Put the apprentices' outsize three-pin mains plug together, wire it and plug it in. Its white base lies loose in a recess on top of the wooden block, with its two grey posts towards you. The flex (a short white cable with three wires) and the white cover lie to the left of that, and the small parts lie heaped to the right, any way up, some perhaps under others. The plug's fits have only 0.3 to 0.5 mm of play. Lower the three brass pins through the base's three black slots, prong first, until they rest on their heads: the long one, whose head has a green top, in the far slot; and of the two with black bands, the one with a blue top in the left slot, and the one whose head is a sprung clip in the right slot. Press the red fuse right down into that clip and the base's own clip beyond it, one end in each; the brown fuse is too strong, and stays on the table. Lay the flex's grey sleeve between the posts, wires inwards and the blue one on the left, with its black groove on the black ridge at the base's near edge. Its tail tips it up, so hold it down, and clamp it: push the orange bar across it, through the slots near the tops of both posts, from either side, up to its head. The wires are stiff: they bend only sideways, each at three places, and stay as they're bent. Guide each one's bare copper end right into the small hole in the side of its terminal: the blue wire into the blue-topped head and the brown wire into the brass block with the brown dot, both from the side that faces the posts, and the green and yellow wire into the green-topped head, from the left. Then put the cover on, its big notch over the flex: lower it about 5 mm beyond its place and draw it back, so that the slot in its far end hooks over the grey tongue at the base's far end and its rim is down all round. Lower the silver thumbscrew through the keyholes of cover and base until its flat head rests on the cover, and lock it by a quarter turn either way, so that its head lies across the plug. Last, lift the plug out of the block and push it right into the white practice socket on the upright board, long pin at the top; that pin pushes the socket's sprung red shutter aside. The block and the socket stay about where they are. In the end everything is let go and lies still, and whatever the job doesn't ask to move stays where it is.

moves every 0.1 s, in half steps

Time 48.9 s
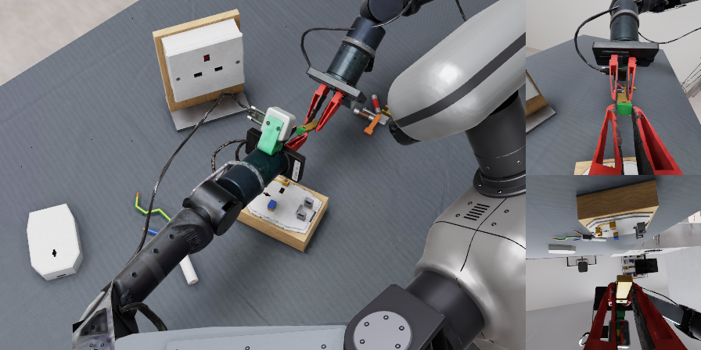C560 R518741408453548426581491443013 L516735404557530576581491442016

L500500500500500500483
L500500500500500500484
L500500500500500500484
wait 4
R500500500500500500530
R500500500500500500530
R500500500500500500523
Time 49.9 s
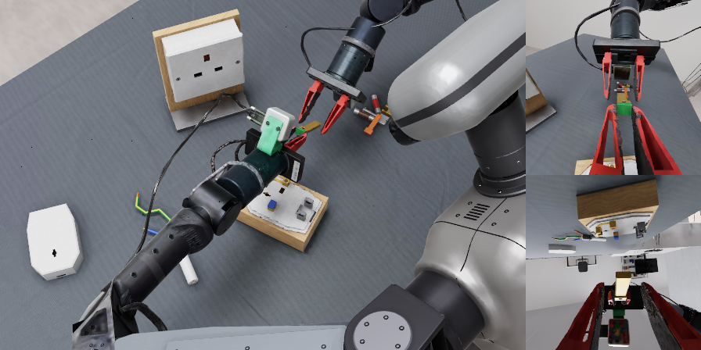C560 R518741408453548426581491443040 L516735404557530576581491443016

R500500500500500500505
hold
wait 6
R514488523
R538464563
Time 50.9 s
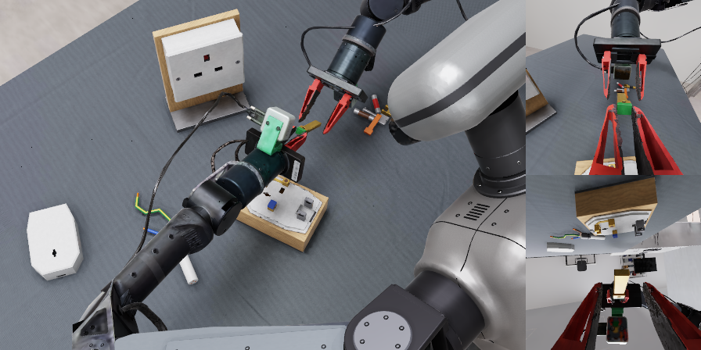C560 R520739409454546424582491444042 L516735404557530576581491443016

R546454580
R528470562504506500500
R511490525
R504500504
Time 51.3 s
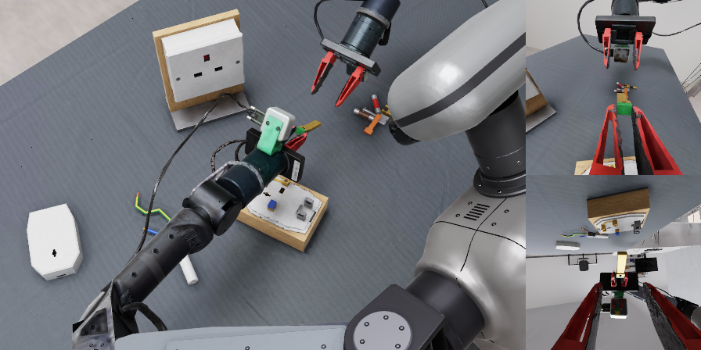C560 R524734419452547426581492442042 L516735404557530576581491443016

R504502500
R504502500
R504502500
R504504500
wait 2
R504504500502498500500
R514514497506492501500
R527528493517486504500
